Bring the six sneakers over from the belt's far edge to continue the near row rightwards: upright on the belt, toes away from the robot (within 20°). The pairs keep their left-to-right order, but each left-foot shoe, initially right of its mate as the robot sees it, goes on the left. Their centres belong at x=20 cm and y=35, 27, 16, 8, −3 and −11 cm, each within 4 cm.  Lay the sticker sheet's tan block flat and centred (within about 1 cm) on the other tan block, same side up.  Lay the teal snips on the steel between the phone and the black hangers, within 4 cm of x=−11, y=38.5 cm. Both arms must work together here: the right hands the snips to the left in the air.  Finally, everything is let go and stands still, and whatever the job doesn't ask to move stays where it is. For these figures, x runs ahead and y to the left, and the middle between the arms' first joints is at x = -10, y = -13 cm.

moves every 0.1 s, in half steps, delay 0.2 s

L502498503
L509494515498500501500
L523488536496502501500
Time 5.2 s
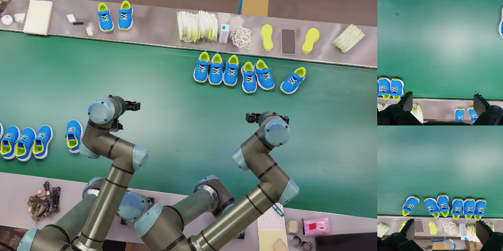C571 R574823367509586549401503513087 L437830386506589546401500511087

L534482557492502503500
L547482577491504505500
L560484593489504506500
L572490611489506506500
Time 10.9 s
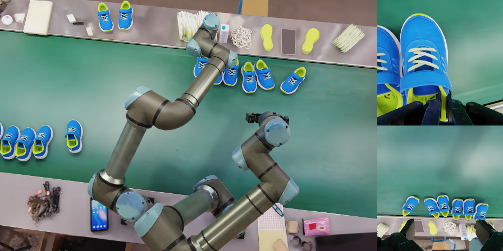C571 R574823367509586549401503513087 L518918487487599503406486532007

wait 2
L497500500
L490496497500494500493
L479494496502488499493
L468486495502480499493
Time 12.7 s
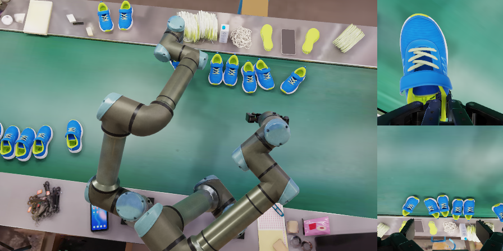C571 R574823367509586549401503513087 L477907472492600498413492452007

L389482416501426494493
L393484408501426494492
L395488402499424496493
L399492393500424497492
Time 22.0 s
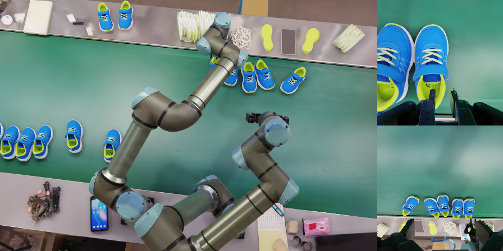C571 R574823367509586549401503513087 L535913482494600500401494510024

hold
L499504498
L500504500
hold
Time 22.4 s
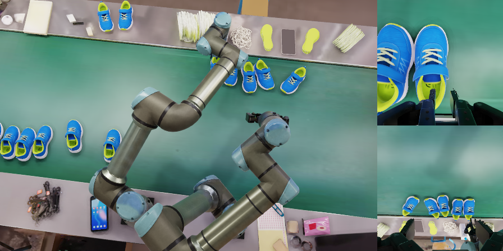C571 R574823367509586549401503513087 L535912482494600501401494510024

hold
hold
hold
L499512498
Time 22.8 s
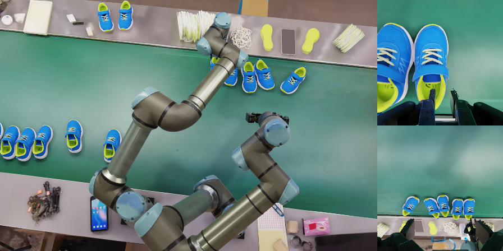C571 R574823367509586549401503513087 L535913482494600501401494510024

L497524500
L497534500
L498522501
L497516500
L498510501
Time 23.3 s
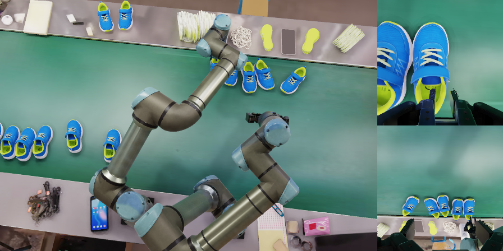C571 R574823367509586549401503513087 L535917482494600500401494510024

L498514501
L498512501
L498514501
L498514501
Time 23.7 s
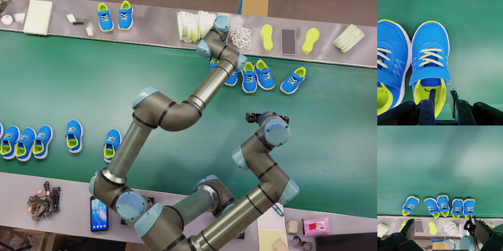C571 R574823367509586549401503513087 L535919482494600500401494510024

L498520501
L496526501
L496528501
L498524501
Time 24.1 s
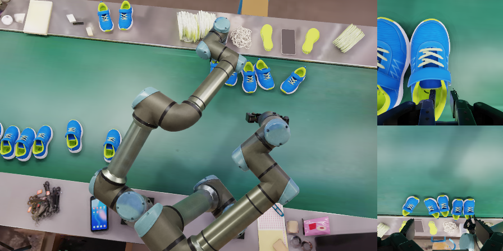C571 R574823367509586549401503513087 L534922482494600500401494510024

L498520501
L498512501499500498476
L498506501499500498476
L500502500499500498476
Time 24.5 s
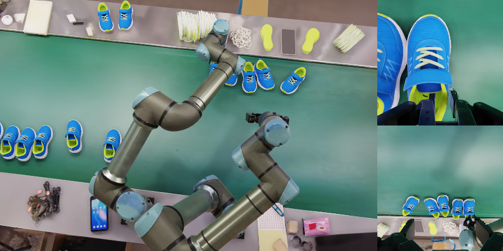C571 R574823367509586549401503513087 L534925482494600500401494510024

L500500500500500500491
L500488500500500500492
L500476500500500500492
L500464500
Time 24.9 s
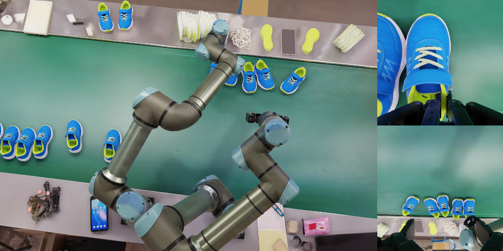C571 R574823367509586549401503513087 L534926482494600500401494510008

L501458502
L501458502
L501462502
L501474502
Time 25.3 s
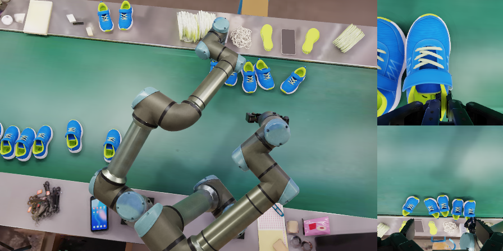C571 R574823367509586549401503513087 L534921482494600500401494510008

L501486502
L501494502
L501494502
L500494500
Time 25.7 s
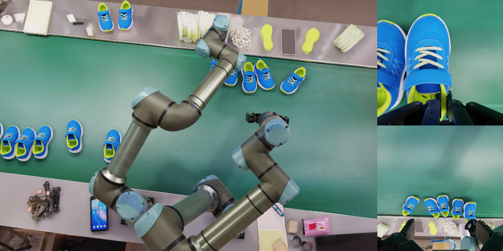C571 R574823367509586549401503513087 L534918482494600500401494510008

L500496500
hold
hold
hold
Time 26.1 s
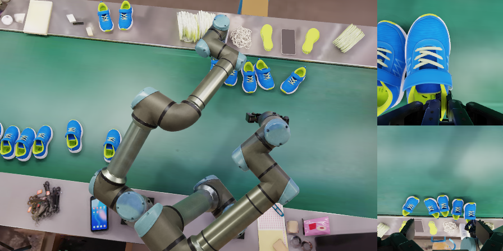C571 R574823367509586549401503513087 L534917482494600500401494510008

L496500501500498500492
L483498501500492500492
L462494504502482499492
L438486505502474499492
L418482506502466499492
L400480502500458500492
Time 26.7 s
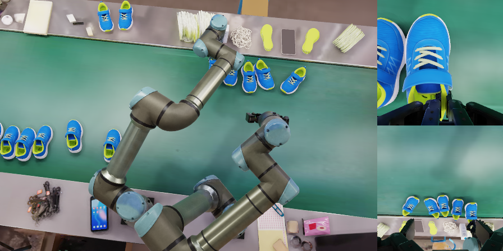C571 R574823367509586549401503513087 L528916483495600500400495501008

L382478498500450497492
L367476492500444497492
L352476483500438497492
L342476473502432499492
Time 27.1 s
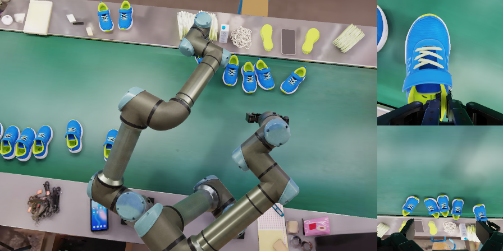C571 R574823367509586549401503513087 L511913483495600499403495476008

L330476460502428499492
L324478447502424499492
L319480433500420500492
L320484419500418500492
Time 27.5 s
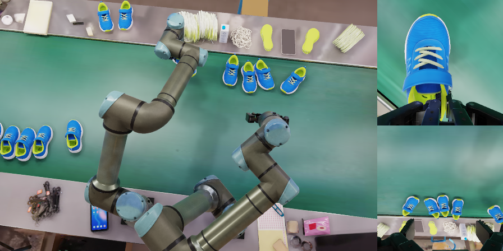C571 R574823367509586549401503513087 L478909476497600498426497433008

L319486405500416497492
L326492390500414497492
L330496376500412497492
L341500365500412500492
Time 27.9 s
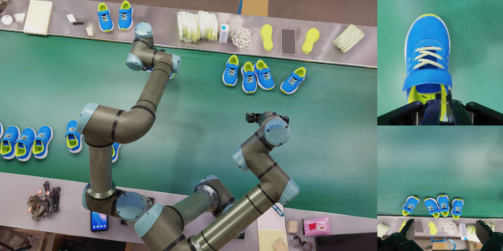C571 R574823367509586549401503513087 L445906459500600497470497405008

L351504355500412500492
L365510346500414500492
L377514342499416498492
L392518338499418498492
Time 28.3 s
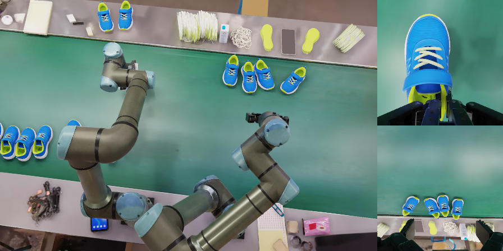C571 R574823367509586549401503513087 L417907433501600497525497403008

L409520340499420498492
L421524341500424500492
L435526348499428498492
L448528355499434498492
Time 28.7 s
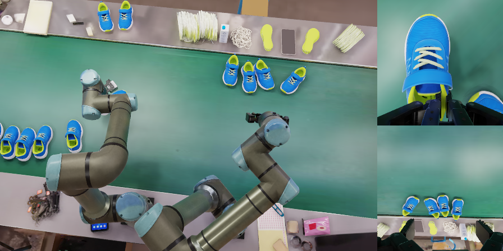C571 R574823367509586549401503513087 L399911404503600498569496428008

L462528367499440498492
L471526378500446500492
L478524393500452500492
L484522411499460498492
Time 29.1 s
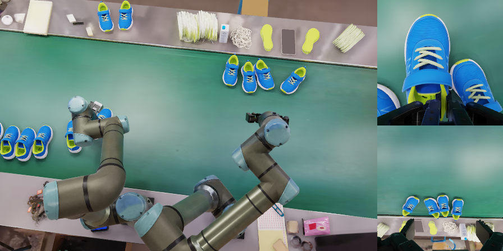C571 R574823367509586549401503513087 L392915381504600498590495456008

L490518429499468498492
L494514447499476498492
L497508467500484500492
L497504487500494500492
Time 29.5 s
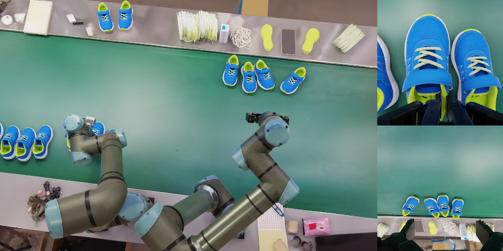C571 R574823367509586549401503513087 L389919364505600499598495481008

hold
hold
hold
hold
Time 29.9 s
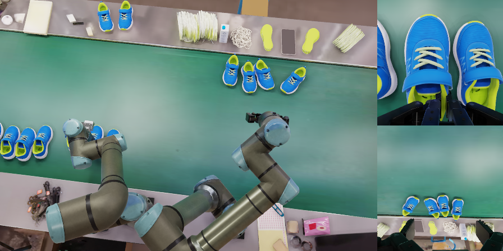C571 R574823367509586549401503513087 L388920363505600499598495483008

L501512502
L501524502
L503526500
L502520499
L502514499
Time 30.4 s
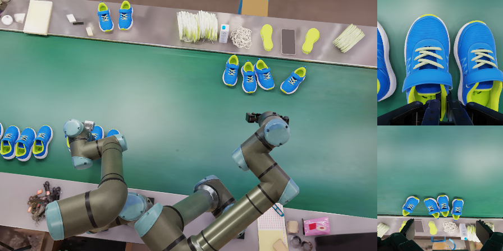C571 R574823367509586549401503513087 L388922363505600499598495483008

L499514498
L499510498
L500506497500498500516
L502504499500498500516
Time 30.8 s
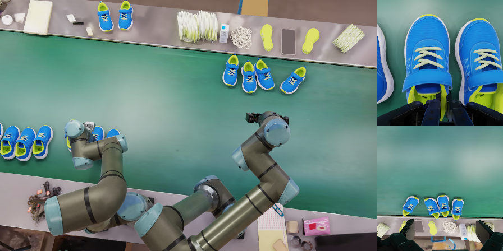C571 R574823367509586549401503513087 L388925363505600499598495484008

L502502499500498500516
L500500500500500500507
L500488500
L500476500
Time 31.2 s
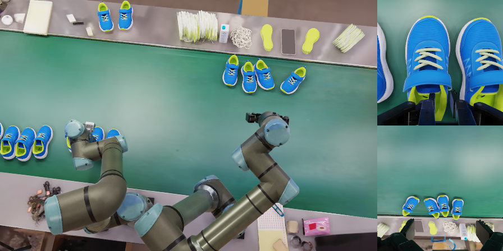C571 R574823367509586549401503513087 L388925363505600500599495484024

L500466500
L499466498
L497470500
L497470500500500500512
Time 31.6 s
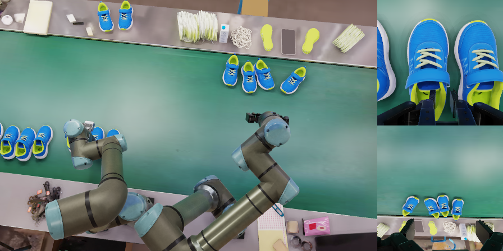C571 R574823367509586549401503513087 L388921363505600499599495484024

L498470501500500500512
L498466501500500500512
L498466501
L497472500
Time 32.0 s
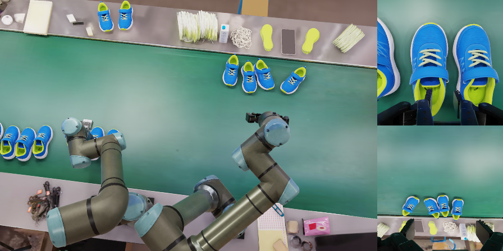C571 R574823367509586549401503513087 L388915363505600499599495484035

L499484498
L499496498
hold
hold
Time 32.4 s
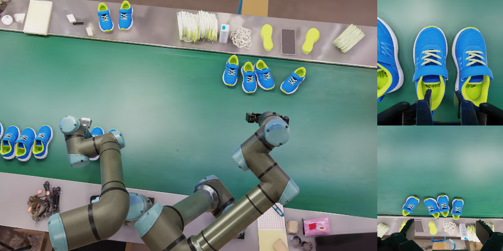C571 R574823367509586549401503513087 L388912363505600500599495485035

hold
L497482525506504498500
L488432585521514494500
L475366654539524492500
L465320687549532492500
L465318669548532496500
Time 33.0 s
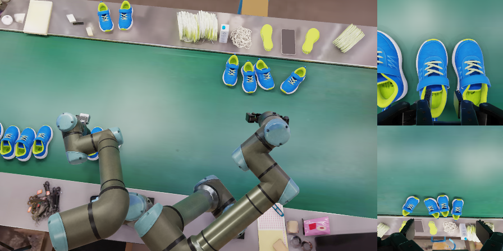C571 R574823367509586549401503513087 L386901376509599511597494477035

L473364618534524499500
L486434554516510501500
L497484512
hold
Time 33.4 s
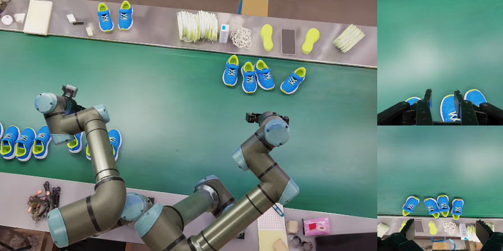C571 R574823367509586549401503513087 L381875400513594532592500461035

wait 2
R502500503
R508496514500500503500
R516494531496502505500
R524492547495502509500
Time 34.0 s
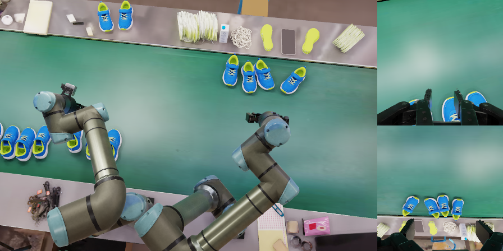C571 R574823368509586549401503513087 L381875400513594531592500462035

R532494564493502511500
R538498582491502512500
R541506605488502514500
R540520623487504515500
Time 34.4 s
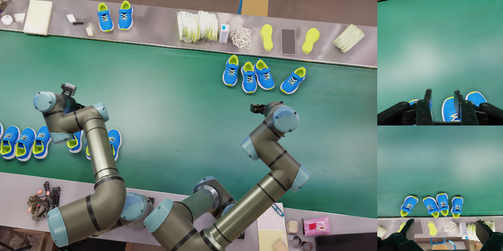C571 R579822379504589546401497514087 L381875400513594531592500462035

R538534640485504517500
R531552653484504515500
R521572666483504514500
R508594676481506512500
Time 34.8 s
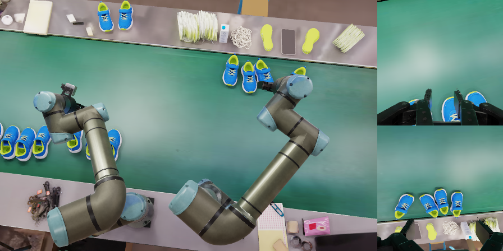C571 R586827403496593537402489517087 L381875400513594531592500462035

R493614680480506510500
R478632680480506510500
R460648673479504509500
R447662663481504508500
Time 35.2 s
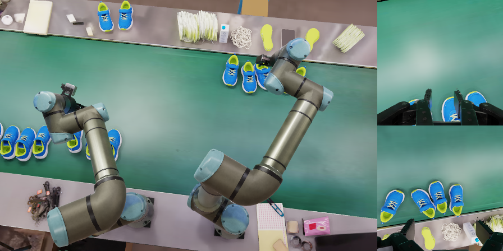C571 R586847435490596526404484522087 L381875400513594531592500462035

R436670649481504505500
R428672632482504504500
R422666611481504502500
R422656591484504502500
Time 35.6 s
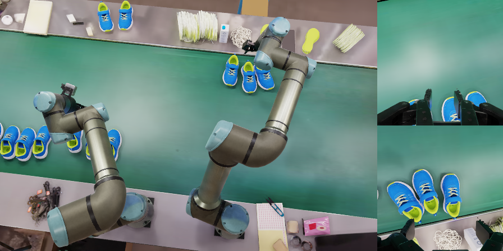C571 R575877463487598515405483527087 L381875400513594531592500462035

R427642572487504500500
R438618554490502500500
R453590537492500499500
R472556522
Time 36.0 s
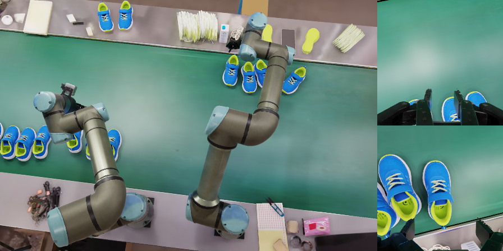C571 R562903478487599506406485530087 L381875400513594531592500462035

R487526510
R497506502
hold
hold
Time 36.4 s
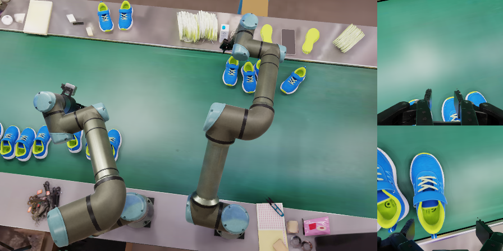C571 R558910480487599504406486530087 L381875400513594531592500462035

hold
R497514500500502500460
R497526500500502500460
R499536498499502498460
R499536498499500498460
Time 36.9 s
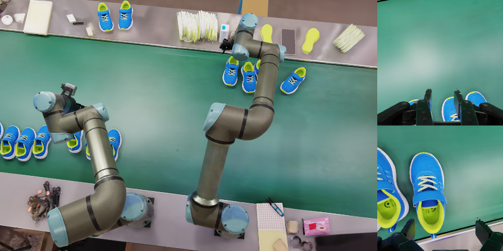C571 R558911480487599505406486531069 L381875400513594531592500462035

R499536498500500500474
R499536498500500500480
R499528498500500500494
R499520498
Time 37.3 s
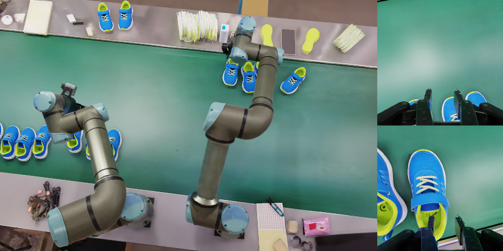C571 R558917480487599505406486531027 L381875400513594531592500462035

R497516500
R497516500
R497516500
R497516500
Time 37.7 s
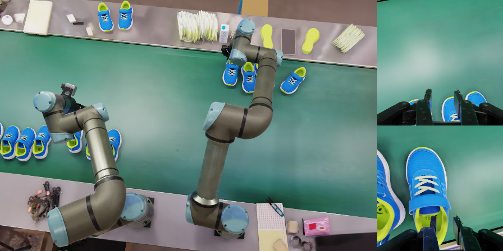C571 R558920480488599505406487531027 L381875400513594531592500462035

R497522500
R497528500
R497530500
R496526501
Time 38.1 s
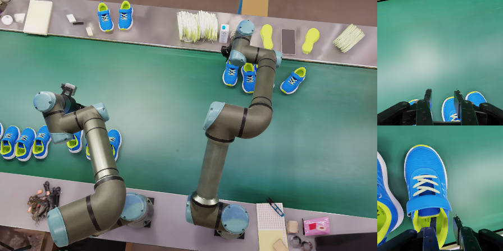C571 R557923480488599505406487531027 L381875400513594531592500462035

R497524500
R497516500498500501473
R499510498498500501473
R499502498500500500474
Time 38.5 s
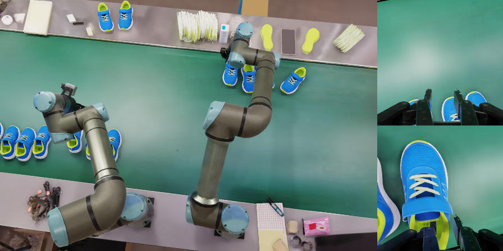C571 R557926481488599505406487531026 L381875400513594531592500462035

R500500500500500500491
R500488500500500500493
R500476500500500500493
R500468500500500500493
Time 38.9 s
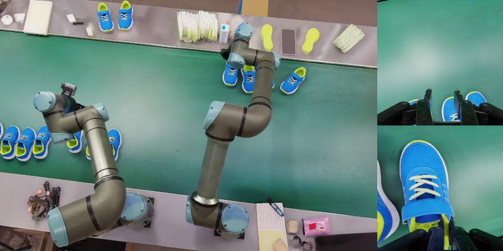C571 R557927480487599504406487531007 L381875400513594531592500462035

R501460502
R501460502
R501462502
R501474502
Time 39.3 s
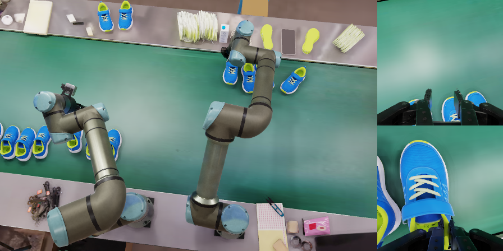C571 R556922480487599504406487532007 L381875400513594531592500462035

R501486502
R501494502
R501494502
R501494502
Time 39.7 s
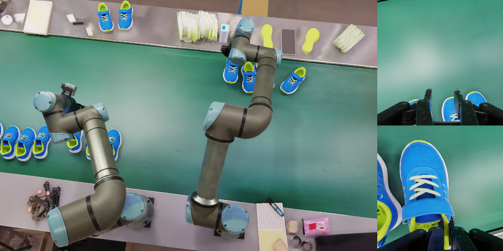C571 R557919480487599504406487532007 L381875400513594531592500462035

R501496502
R500496500
hold
hold
hold
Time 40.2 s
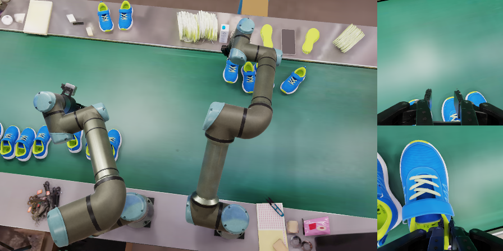C571 R557918480487599504406487531007 L381875400513594531592500462035

R496502498
R486502495500494500493
R473500491502486499493
R453498486502476499493
R440496478500470497493
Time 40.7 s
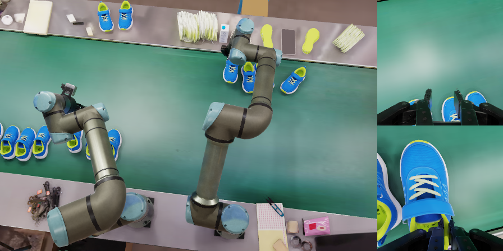C571 R555919480487599504405487530007 L381875400513594531592500462035

R425496472500462497493
R415494465502456496493
R405494460502450496493
R396494452502444496493
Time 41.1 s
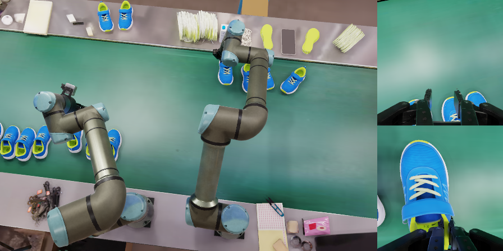C571 R542918475488599502401488506007 L381875400513594531592500462035

R389494442502438496493
R384494433502434496493
R381496425502430496493
R379496417502428496493
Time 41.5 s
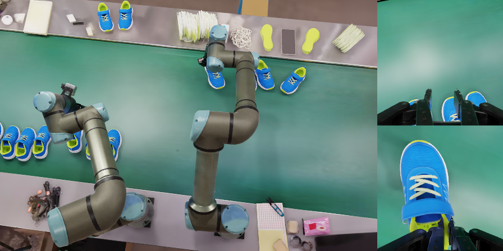C571 R526917467490600500404490474007 L381875400513594531592500462035

R379496409502424496493
R381496400501422494493
R384498393499418496493
R389498386499416496493
